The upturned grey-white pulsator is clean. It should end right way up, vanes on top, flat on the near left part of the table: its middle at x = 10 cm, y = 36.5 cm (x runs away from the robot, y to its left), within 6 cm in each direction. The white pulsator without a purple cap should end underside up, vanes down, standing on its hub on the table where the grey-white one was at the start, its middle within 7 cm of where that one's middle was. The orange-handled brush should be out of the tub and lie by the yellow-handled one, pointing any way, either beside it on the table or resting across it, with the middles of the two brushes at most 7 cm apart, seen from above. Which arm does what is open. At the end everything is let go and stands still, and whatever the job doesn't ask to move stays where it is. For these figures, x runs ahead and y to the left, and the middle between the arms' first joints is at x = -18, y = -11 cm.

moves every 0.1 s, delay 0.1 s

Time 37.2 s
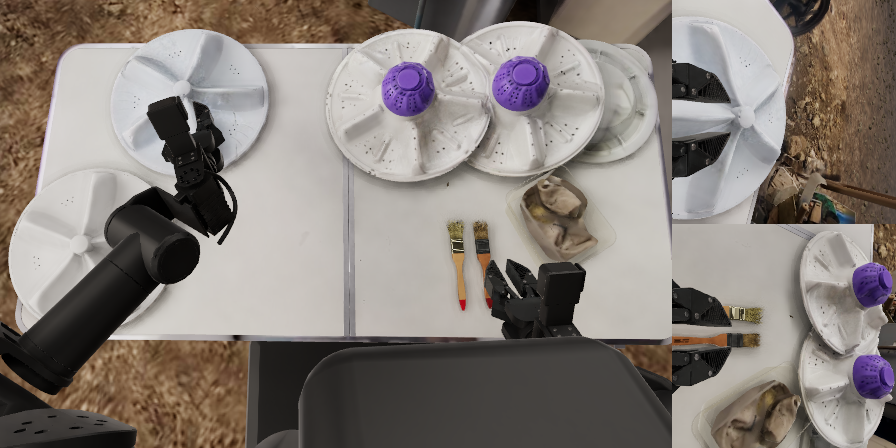C579 R569697271496576564600500507023e601625155 L434701340470553579593500536033e409638222

L495517506
L497513505
L499511503
L499508503
L499508502
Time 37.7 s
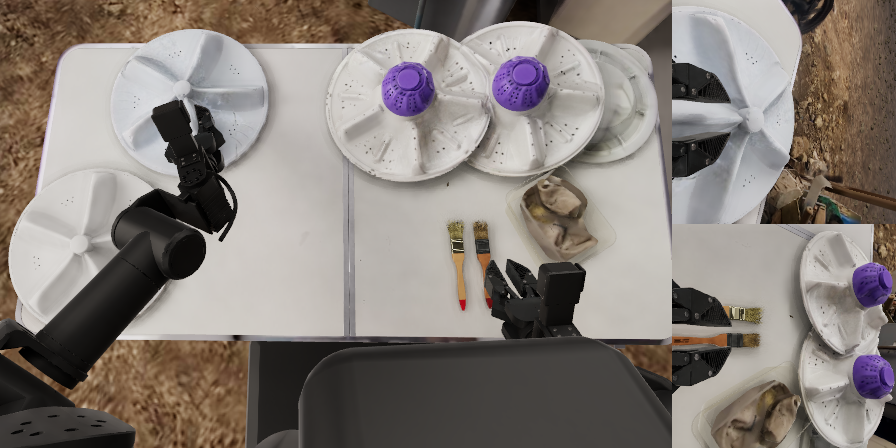C579 R569697271496576564600500507023e601625155 L433708342470554579593500536033e413641223

L499505502
L500506502
L500506502
L500507502
L500504502
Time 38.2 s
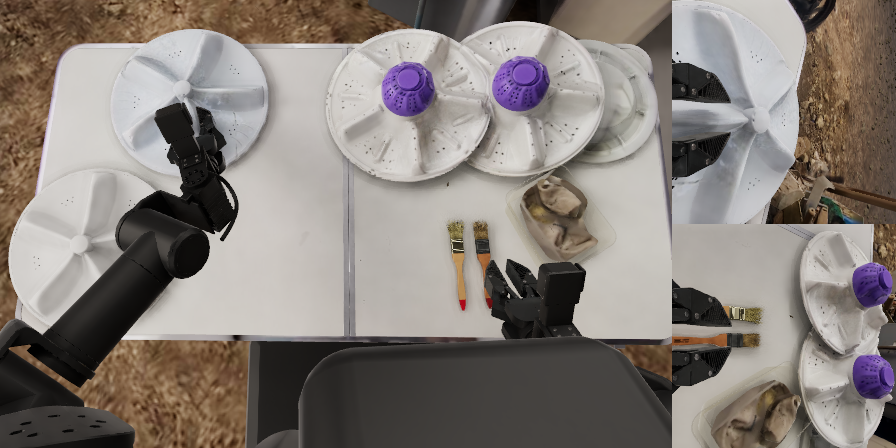C579 R569697271496576564600500507023e601625155 L432711343470554579593500536033e415642224

L500501501500500500467
L500499501500501500467
L500499501500501500476
L499500500500500500485
L500500500500500500485
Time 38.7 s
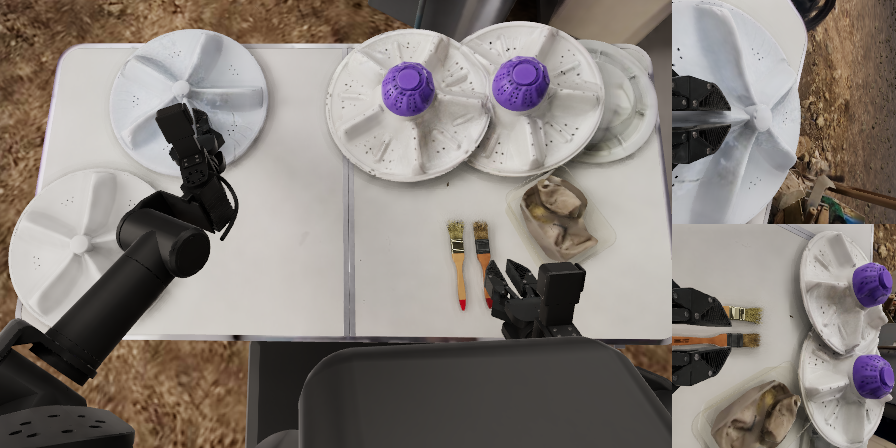C579 R569697271496576564600500507023e601624155 L433712343470554579594500535016e415642224

L500499500500500500485
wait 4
R499499496503497498500 L505500497500502500490
R497499492506494495500 L511500494500505500490
R493502482507491493500 L521500488501508500490
R491502478508489492500 L526500484501511500490
R491503476508489492500 L529502478500513500486
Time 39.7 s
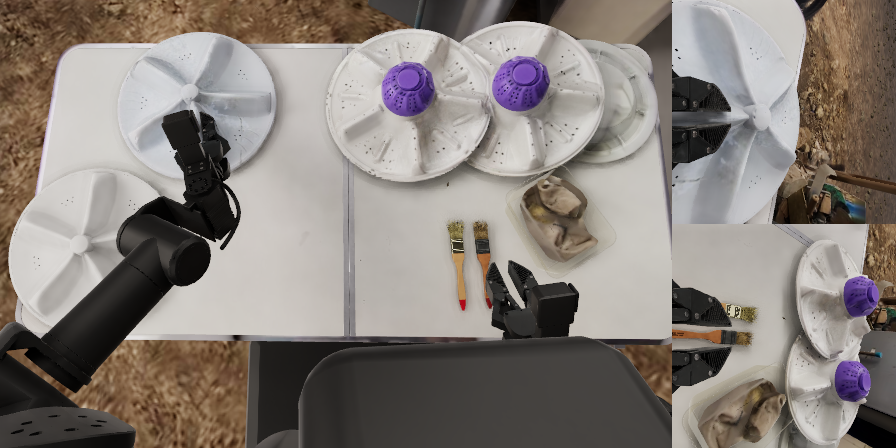C579 R569695269496568573598490515023e606617153 L438712341476553581596500528015e413641222

R491503477508489492500 L527502474499513500486
R494503482505492494500 L520502479499509500486
R494503483505492494500 L519503476499509500490
R495499484509491492500 L522503471500512499490
R495503484506493494500 L518503475499510499490
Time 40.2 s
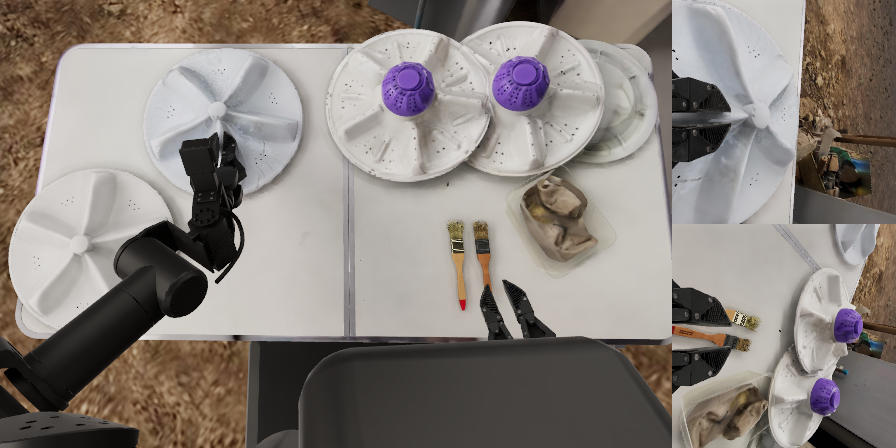C579 R566694262492557582592473528023e613608153 L449711330492553585600500509013e408638217

R495503484505493494500 L514504473499510500490
R495499485508491492500 L516503468499512500490e489490484
R495502485506493494500 L513504472499509500490e492493486
R495503485506493494500 L511504471499509500490
R493500484509491492500 L511504465499512500490
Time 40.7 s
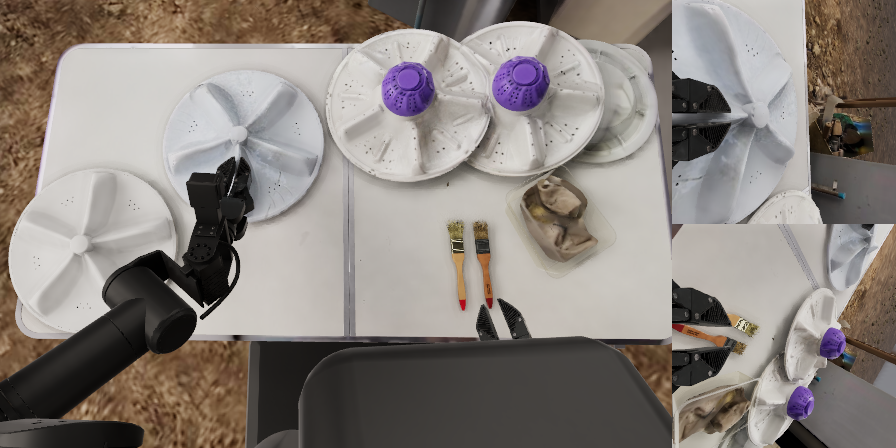C579 R564694255487547587584459535023e616606154 L457711319507552585600500492012e402632211

R494502486506492494500 L510505469498509500490
R493504486506492494500 L509505469498509500490
R491503486509491492500 L512504464499512500490
R493505487506493494500 L509505469499510500490
R492505487507493494507 L509505469498510500490
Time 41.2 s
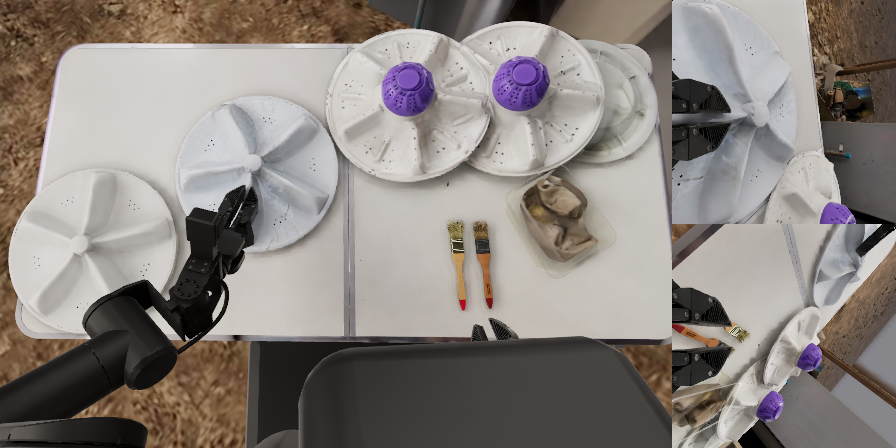C579 R561694248478536591572443540023e617607156 L462711305522552582597500474012e397625207

R489504485509490492507 L511505464498512501490
R492506487506493494506 L509505469498509500490e495492492
R492504488507493494506 L511505469498509500490e496493491
R489504484510491492500 L513505465499512500490
R492505487506493494500 L510506471499509500490
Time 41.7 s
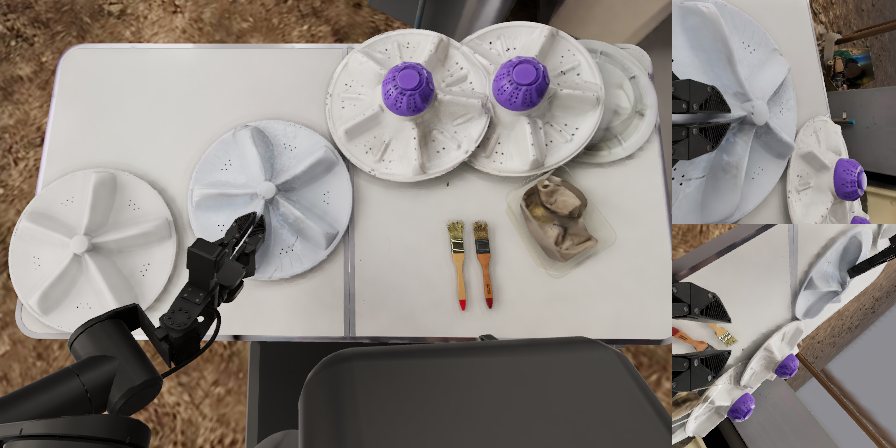C579 R556695241469525592558429539031e617611158 L467711292536552577590500457011e394621205

R491506488506493494500 L510506471498509501490
R489504485510491492500 L513505465498512501490
R493505488506493494500 L511506470498510500490
R492505488506493494507 L511506470498510500490
R489505485510491492507 L514506465498512501490
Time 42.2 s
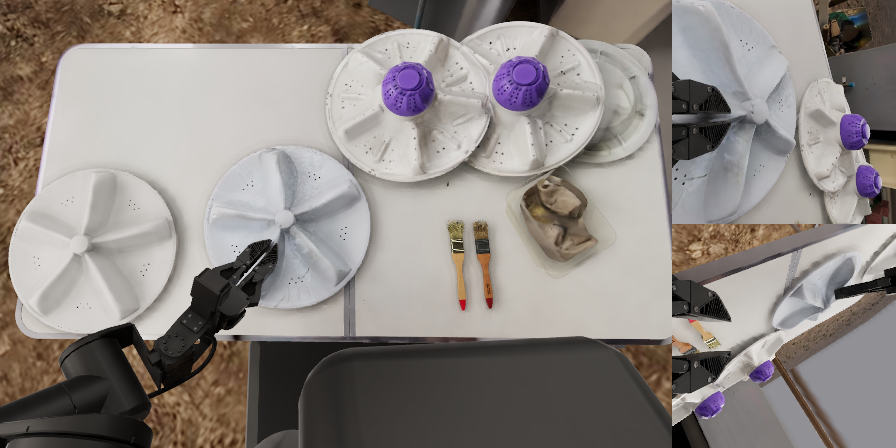C579 R552697234458517589544418536033e616614159 L474710280549552570582501443010e392617204

R493506488507494494505 L511506470498509501490
R492506489507493494505 L512506469498510500490
R489506486509490492500 L515506464498513501490
R493506490506494494500 L510506471498509501490
R493509492507494494500 L511506471497509501490
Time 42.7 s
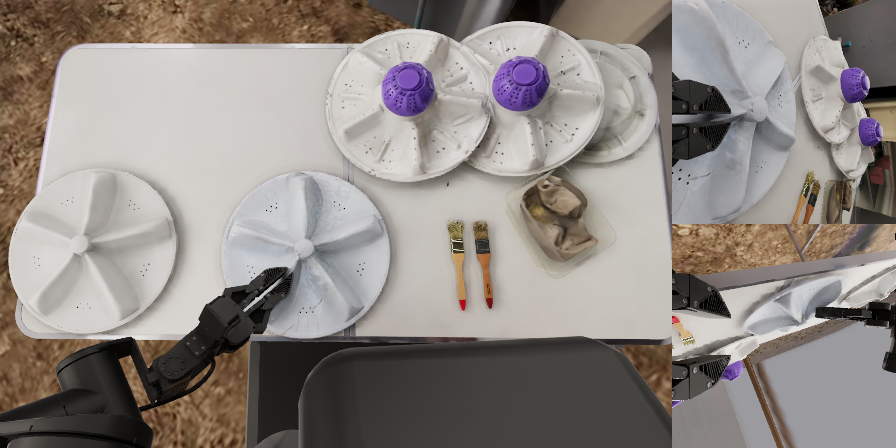C579 R547700227447509584529409529041e614618161 L481710268561552561570501429010e391615204

R490514490510491492500 L516506464498513501490
R494513494507494494500 L512506470498510501490
R494516498507494494500 L511506472498509501491
R492520496509492492500 L513506469498511501491
R494519499507493493500 L512506471497510501491
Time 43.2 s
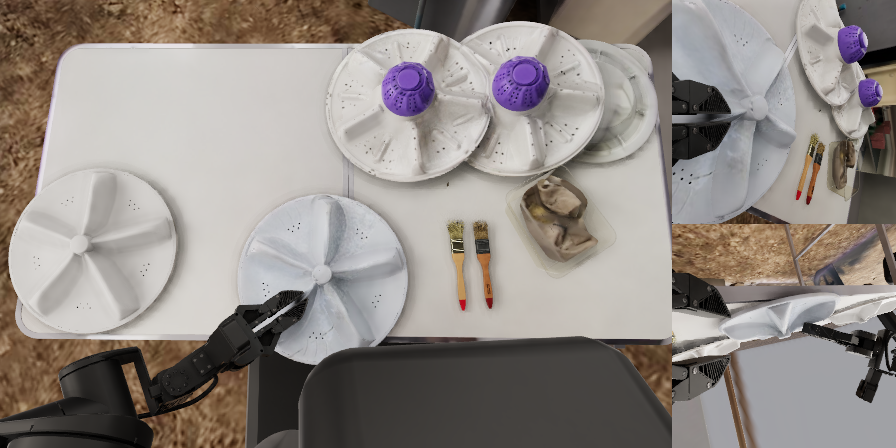C579 R544706222437505577515403518041e611624163 L488710256570552550557501418010e390615204

R495517500506494495500 L509506477498508501491
R495516499506494495500 L508506479499507501491
R495515499506495495500 L507507479498507501491
R496512500505496496500 L506507482498506501491
R497508500503498498500 L502506487498503502491
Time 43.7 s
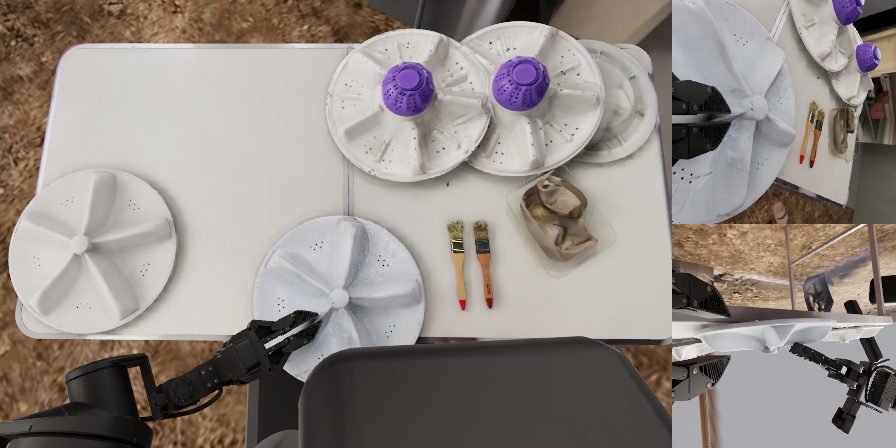C579 R542715221429503570504400508041e607632168 L493710248576551540547501412010e391615203

R497506500502498499500 L501507488498503502491
R496506499502498498500 L501507487498503501491
R497507500503498498500 L501507487498503501491e501501494
R497507499503498498500 L501507487498503502491
R497507500503497497500 L501507488498503502491
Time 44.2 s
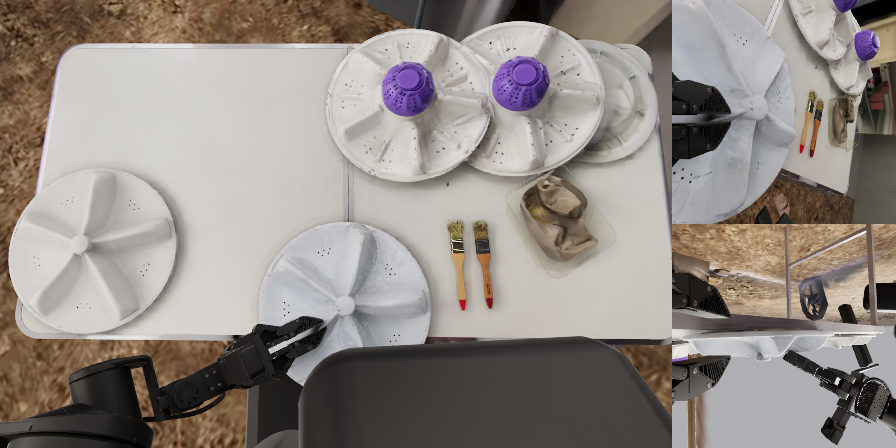C579 R541718221426502568500400503041e605635170 L495710246577551537543501410010e391616203

R497504500502498498500 L500507489498503502491
R498502501 L498507491
R498500500 L498507492
L498507492
L497507493
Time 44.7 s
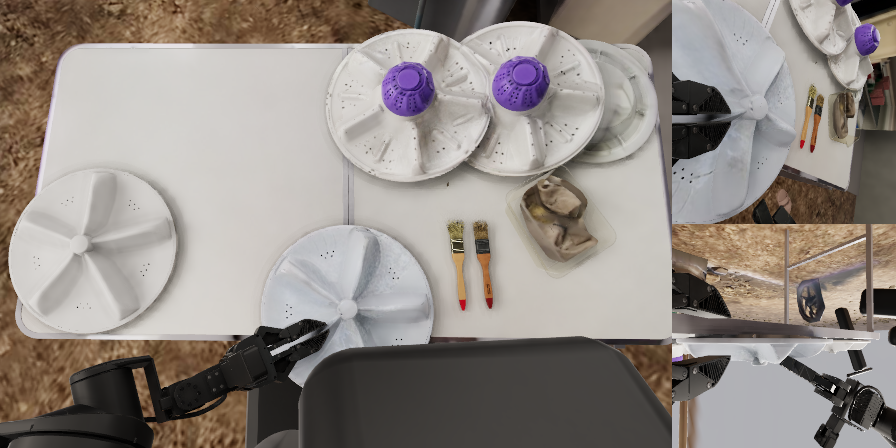C579 R540720221425502566498400501041e604636172 L496710245578552536542501409009e391616202

L497507493
L497507493
L497507493
L497507493
L497507493
L497507493
L497507493
L497507493
L497507493
R493500508500497500500 L497507491499501501506
R488501514500494500500 L497507490
R490499516501494500500 L497507489
R492500513500497500500 L497507489
R492500509 L497507489
R493500507 L497507489
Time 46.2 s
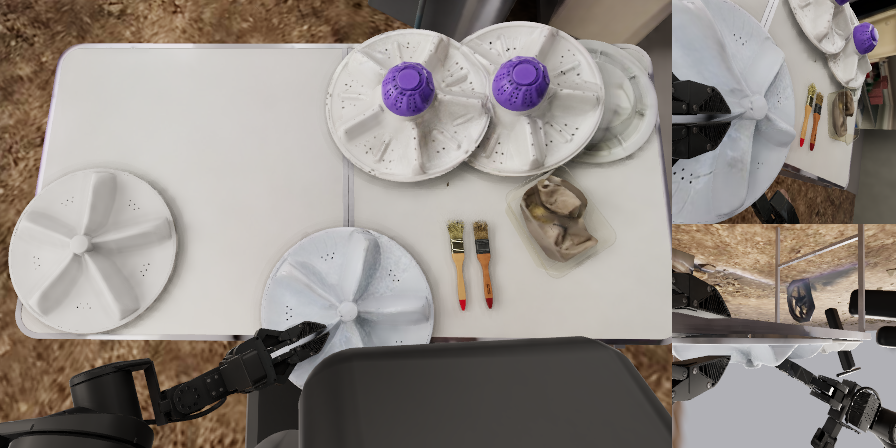C579 R535720226421503561498400501041e605638175 L496710244578551536541501409009e391616202

R493500506 L497507490
R494500505 L497507490498501502500
R494500505 L497507490
R494500505 L497507489
R494500505 L497507490
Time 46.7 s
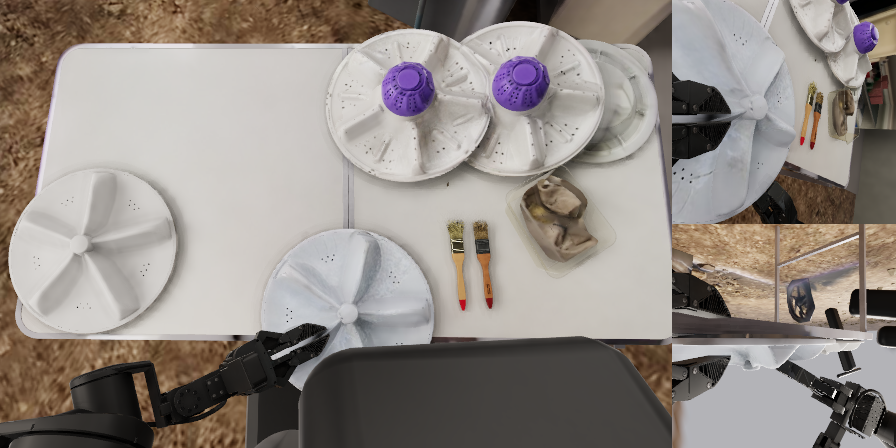C579 R532720228421503561498400501041e604639175 L496710243578551536541501409009e391616202

R497500503 L497507490
L496507491
L496507491
L497507491
L497507491
L497507491
L497507491
L497507491
L497507491
L497507491
L497507491
L497507491
L497507491
R494500505 L497507490
R489500510 L496507489
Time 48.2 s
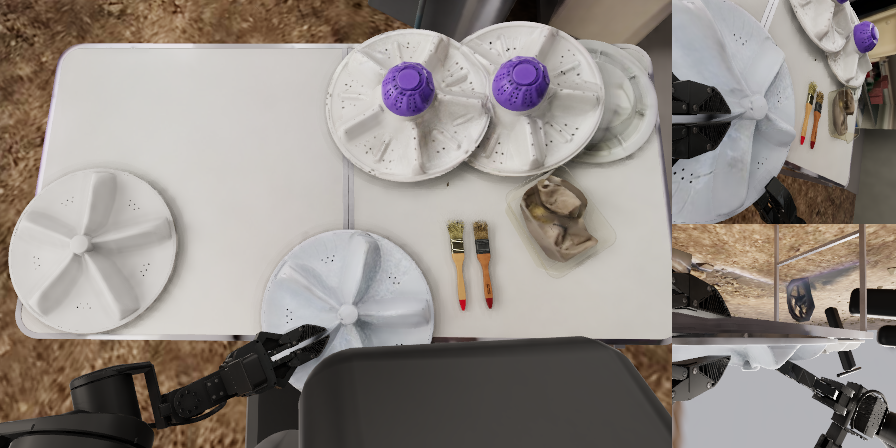C579 R530720229421503561498400502041e604639176 L496710243578551536541501409009e391615202

R486498512 L496507489
R490499508 L497507490
R492499505501499501490 L497507491
R493500505501499500490 L496507491
R493500505500500500492 L496507491
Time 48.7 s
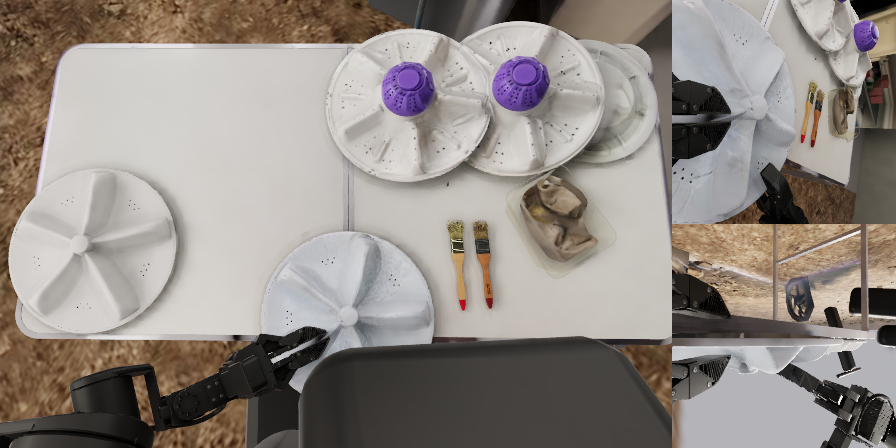C579 R526720233420502560498400501037e602641177 L496710242578551536541501409009e391615202

R494499504 L497507491
R496498502500500501467 L497505494498500502523
R499499501500500500467 L497503496498500502523
R499499501500500500477 L498500498498501501518
R500499500500501500486 L500498501500501500507
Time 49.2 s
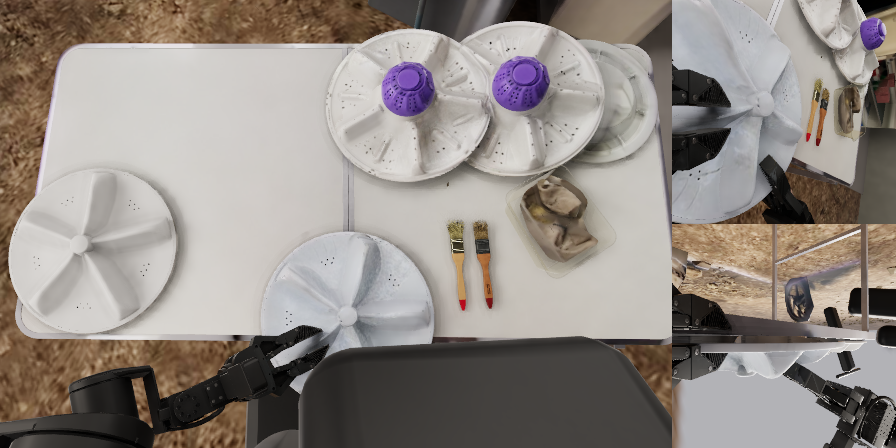C579 R524720235420502560498400501015e602641178 L495711240577554535541500409027e391615202

R500500500500501500486
R500500500500500500486
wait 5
L495487500
L491474500
R500498500 L489467499
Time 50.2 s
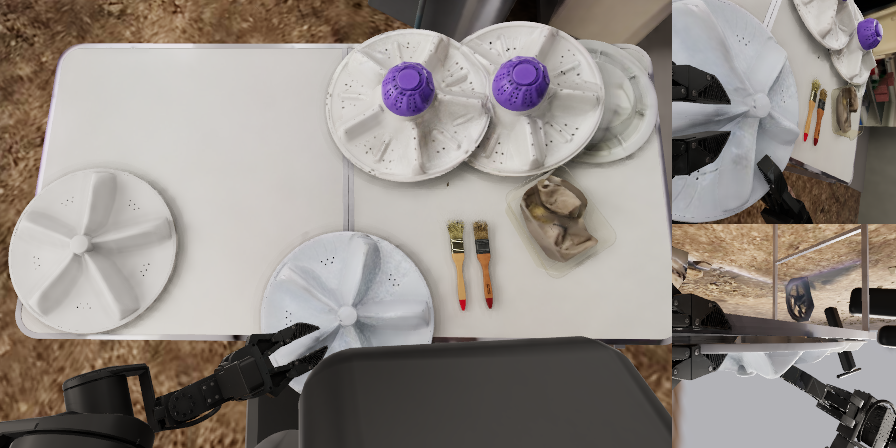C579 R524720235420502561498400501015e602641177 L494707241577554535540501409030e389611204

R500497500 L489465498
R500495500 L489466499
R500491503 L486468501499498499500
R501486506 L481470503500496498500
R501485507 L482477501500497499500
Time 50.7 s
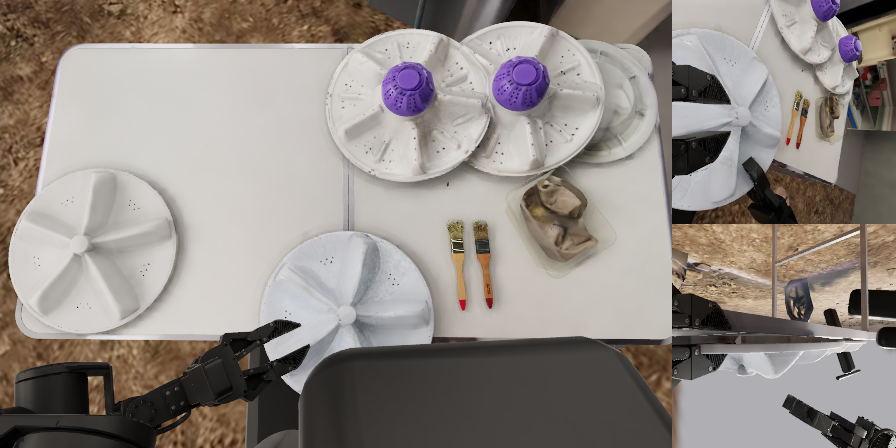C579 R524718235420504560497400502015e604640177 L487690243577552537543501410030e383594213

R501481511 L477487503501494498500
R501478515 L471490508502491497500
R502476517 L468495507502491498500
R502476523 L469496508502491498500
R501475528 L468497509502490497500
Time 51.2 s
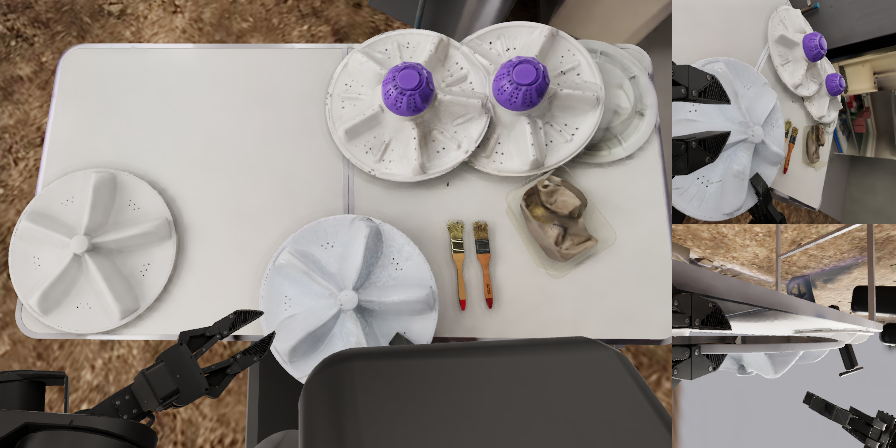C579 R524710242420504560497400502015e610636177 L474683248574546549554503416030e382586218

R502473532 L466498510503489497500
R501481522 L478500505501493499500
R498480511497500503490 L478500505501494498500
R495477505491499505490 L471496510503491497500
R494471505490498507490 L465498511503489497500
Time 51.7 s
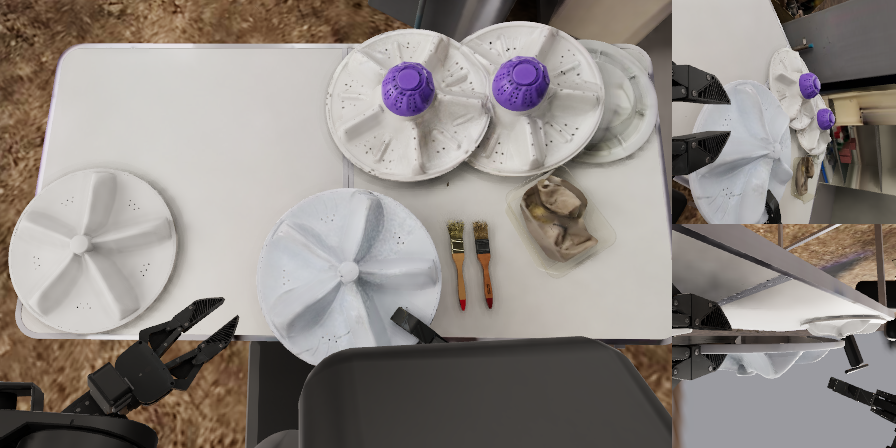C579 R524701251420505560499400507015e616632179 L460680253567540563567504426030e382586217

R495473507490498505490 L466497511502489497500
R496475508489498504490 L465498511503488497500
R497475508489498504490 L465497511503489497500
R497476508489498503490 L466498511503489497500
R497476508489498502490 L465497513503488497500
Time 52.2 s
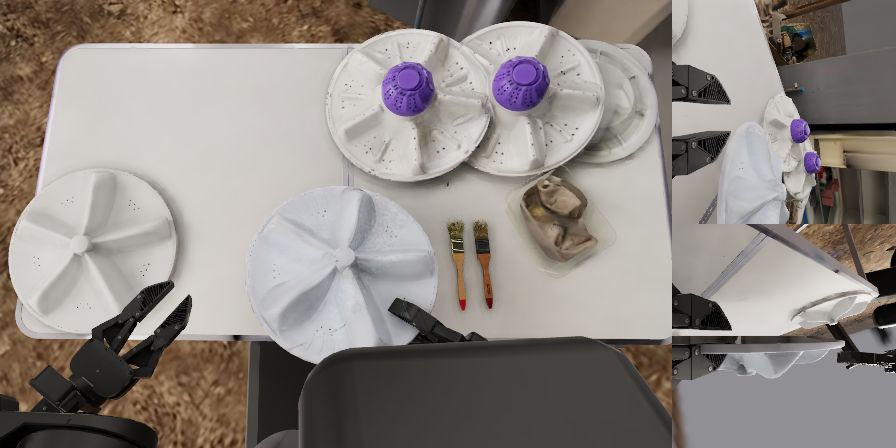C579 R522690255418513556505405529015e624625182 L443677260555531577581504441030e382590214

R497476508489498502490 L466497511503489496500
R497476509489498502490 L466497511503489497500
R498477510489498501490 L465497512503489497500
R498478510489498501490 L466497512503489497500
R498475513486498500490 L467497512503489497500
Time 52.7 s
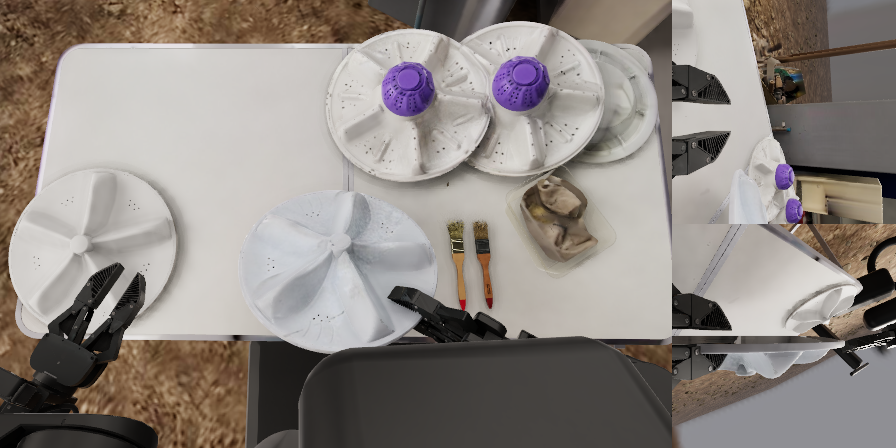C579 R521681258416525548504414551015e631618186 L425675267540522589591502458030e383594210

R498472516484498500490 L468496512503489497500
R497469518484499499490 L482498506502494498500
R497471518483499498490 L495500501
R496471518483500498490
R496472519484501498490
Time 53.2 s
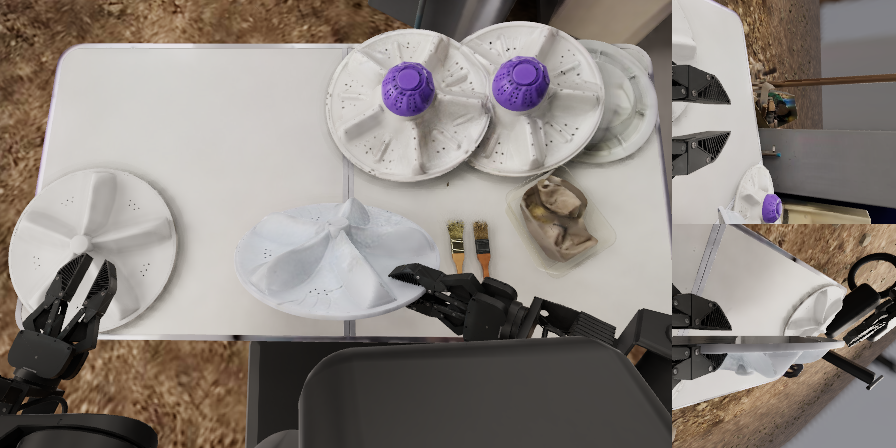C579 R520671265417543535500437577015e636612193 L415673270530518594595500469030e384597208

R495473519485502498490
R495473520485503498490
R493474520485504499490
R492474520485505499490
R491477519486507499490
